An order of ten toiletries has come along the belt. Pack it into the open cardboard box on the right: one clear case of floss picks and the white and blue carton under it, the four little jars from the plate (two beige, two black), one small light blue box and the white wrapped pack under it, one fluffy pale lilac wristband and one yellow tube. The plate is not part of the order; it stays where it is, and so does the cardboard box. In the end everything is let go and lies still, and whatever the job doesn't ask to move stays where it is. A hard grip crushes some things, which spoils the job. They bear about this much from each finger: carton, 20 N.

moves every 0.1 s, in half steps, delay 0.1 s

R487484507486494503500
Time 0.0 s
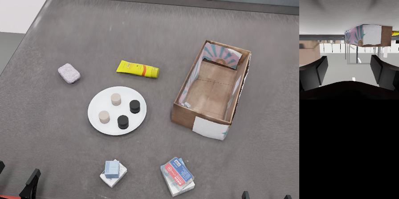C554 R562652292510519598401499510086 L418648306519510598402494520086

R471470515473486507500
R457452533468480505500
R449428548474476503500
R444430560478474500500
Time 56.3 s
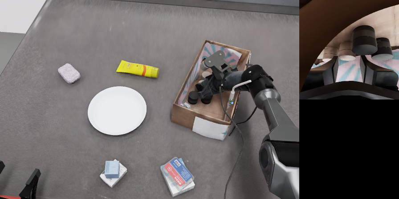C554 R539671389457571555422502437043 L418648306519510598402494520086

R495502494
R498498496
hold
hold
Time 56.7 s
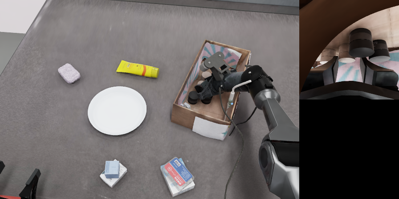C554 R538671388456572554423500437043 L418648306519510598402494520086

hold
hold
R500470500
R500446500
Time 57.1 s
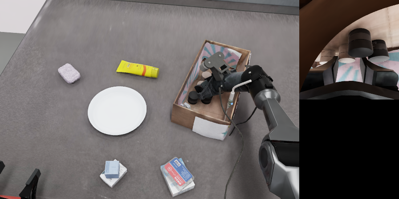C554 R538671388456572553423499437043 L418648306519510598402494520086

R498408496
R497378492
R492358483504498500500
R485352473506498497500
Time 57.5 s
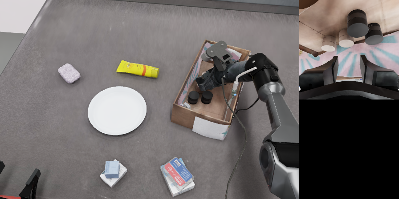C554 R538659388455573552423498436043 L418648306519510598402494520086

R473378459504496498500
R462404448502494498500
R452440443502490498500
R443464440502488496500
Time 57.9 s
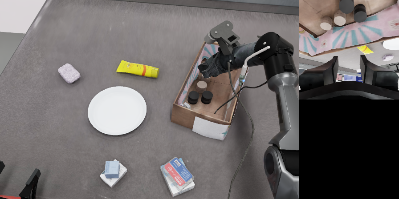C554 R535640382454573551424499434043 L418648306519510598402494520086

R443488440502486496500
R444502442502486496500
R446508445503482494500
R446510449505480493500
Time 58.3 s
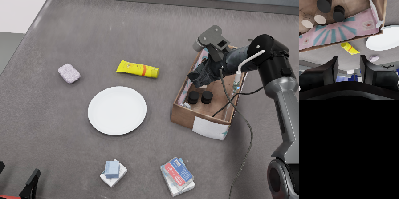C554 R525637369451575545431498428043 L418648306519510598402494520086

R444512450505474493506
R442516448503470494506
R440520448501464492506
R440524444499458490500
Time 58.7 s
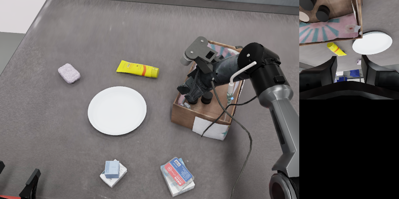C554 R517638360448576538442501419049 L418648306519510598402494520086

R437528440499454490500
R435532438501454492500
R435532438503458494505
R433532439501460494505
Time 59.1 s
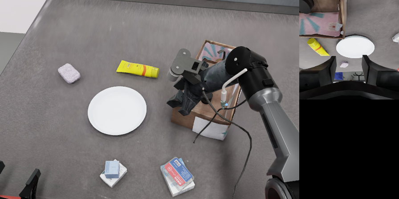C554 R509641351444579526463504407052 L418648306519510598402494520086

R433532439499466494505
R433532439497470494500
R435534437493474495500
R437536438493476493500
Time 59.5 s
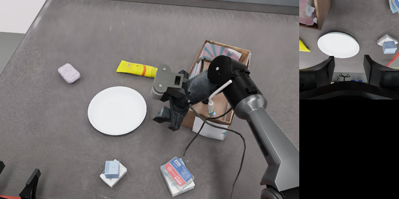C554 R498643341443580516480506402058 L418648306519510598402494520086

R439538440491480493505
R439540440489482491505
R441540440491486493500
R441542440491488493500
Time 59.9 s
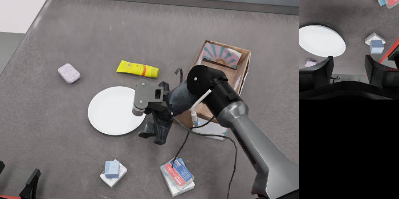C554 R488646331444582507492503400063 L418648306519510598402494520086

R443542440493490495500
R444542444496492496500
R462532462
R466532467
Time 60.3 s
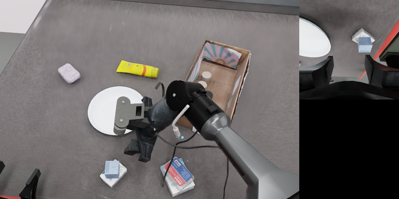C554 R479650321445584501498500400063 L418648306519510598402494520086

R468532467500498496500
R468532467
R475528474
R480526480
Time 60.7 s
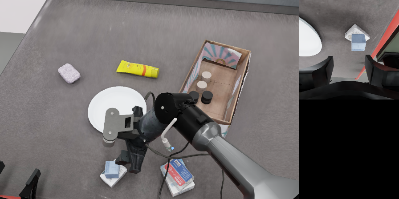C554 R474653316446584501499501400063 L418648306519510598402494520086

R482526484498498498500
R484526484
R484526484
R484526484
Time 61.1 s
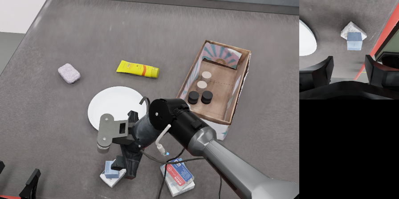C554 R472654313446584500500500400063 L418648306519510598402494520086

R484524486
R484522486
R487522487
R491520491
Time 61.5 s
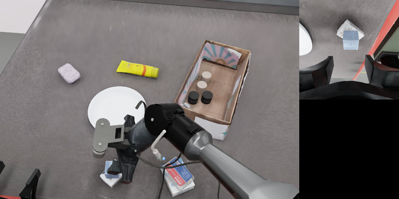C554 R470655311446584500500500400063 L418648306519510598402494520086

R493520495
R496518498
R498518498
R498518498
R498518498
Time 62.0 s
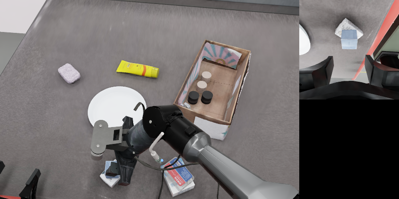C554 R469655310445584500500500400063 L418648306519510598402494520086

R498516498
R500514500
R500512500
R500508500
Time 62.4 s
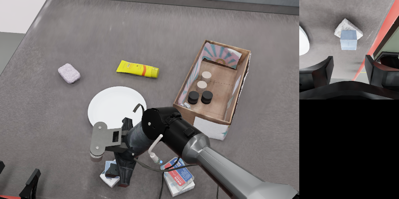C554 R469656310446584500500500400063 L418648306519510598402494520086

R500508500
R500506500
R500504500
hold
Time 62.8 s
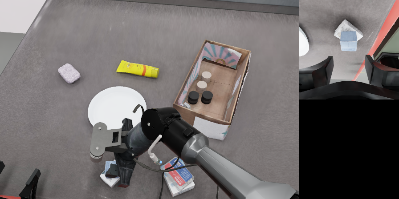C554 R469657310446584500500500400063 L418648306519510598402494520086

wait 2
R500520500
R498538498
R498548500
R494548499
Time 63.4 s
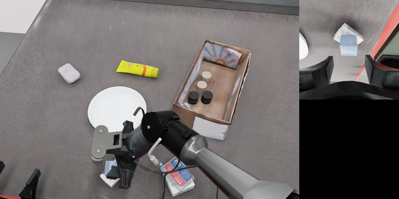C554 R469661310447585500500500400063 L418648306519510598402494520086

R494534501
R494524501
R496510498500498502495
R498502498500498502495
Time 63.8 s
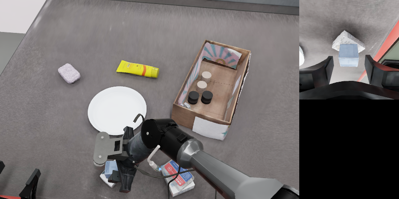C554 R469667310447585500500500400062 L418648306519510598402494520086

R498498496500498502491
R498498498500498500491
R498498498500498500491
R498498496500498500491
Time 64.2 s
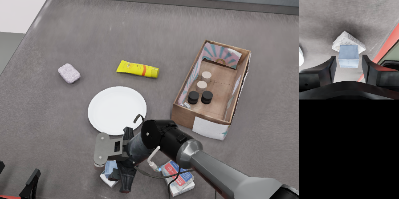C554 R469668310447585500500501400050 L418648306519510598402494520086

R498496498500498502491
R500496498500500500491
R500498500500500500491
R500498500498500500491
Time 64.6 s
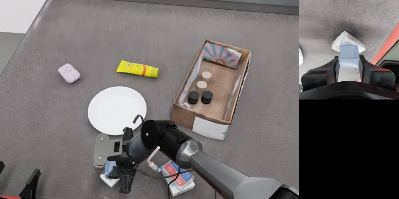C554 R469668310447585500501501400037 L418648306519510598402494520086

R500498500500500500492
R500498498500500500495
R500498498500500500506
R502478500
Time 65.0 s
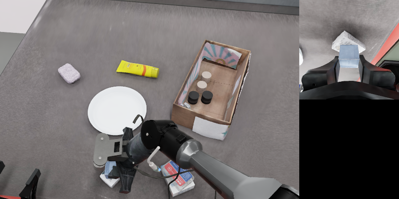C554 R469668310447585500501501400037 L418648306519510598402494520086

R502458500
R509426505500506500500
R517402510500510502500
R528404519502518502500
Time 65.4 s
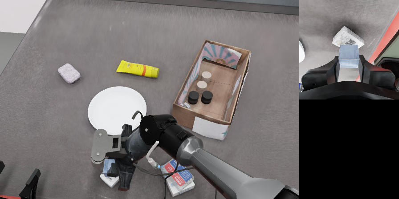C554 R469662310447585499500499400037 L418648306519510598402494520086

R539418530502524502500
R531450525502518500500
R518472516502510500500
R509486509
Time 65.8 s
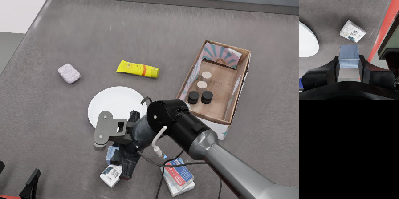C554 R472651313447585504491499400037 L418648306519510598402494520086

R505490508
R505490508
R505488510
R503490508
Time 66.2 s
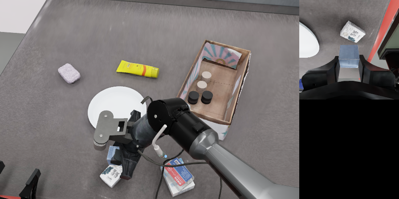C554 R473651313448585504490499400037 L418648306519510598402494520086

R503492506
R500496504
hold
hold
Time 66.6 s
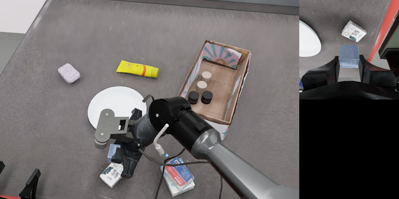C554 R473650314447585505490500401037 L418648306519510598402494520086

hold
R516492518500514502500
R534484535498524500500
R551478549498534500500
R558476554498538500500
R562476554498536500500
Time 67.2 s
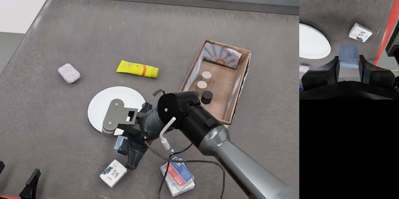C554 R479647319448585512476499403037 L418648306519510598402494520086

R562476554498536500500
R562476554498534498500
R562478554496532498500
R564478554496532498500
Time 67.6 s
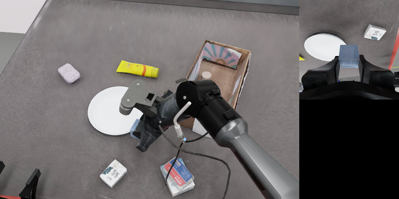C554 R489642329452585522456499410037 L418648306519510598402494520086

R564482556496532498500
R564488558496534496500
R562492558496534496500
R565498560496538496500
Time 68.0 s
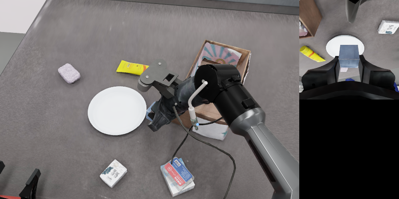C554 R499636338457585530440498420037 L418648306519510598402494520086

R565500562496540498500
R567502563494544499500
R569506563494546499500
R569508563496546496500
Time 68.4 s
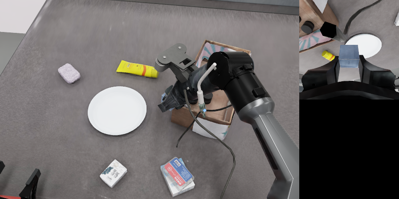C554 R510634348465586538423496436037 L418648306519510598402494520086

R569508563496546496500
R571506565500544498500
R573504565500544498500
R573504565504544498500
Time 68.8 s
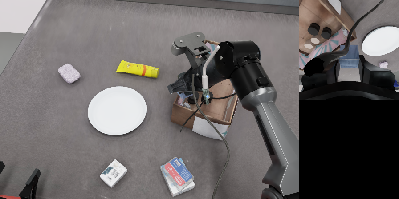C554 R520635357475587543410495458037 L418648306519510598402494520086

R573502565506544497500
R575504564506544497500
R578502568508544497500
R579506566510544497500
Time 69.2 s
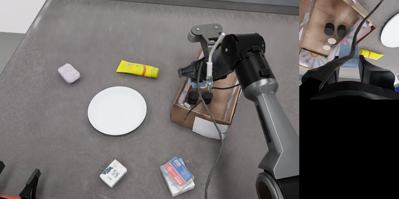C554 R530636367485586548402494481037 L418648306519510598402494520086

R579508564510546497500
R577514564510546497500
R575516564510548497500
R568530557508546495500
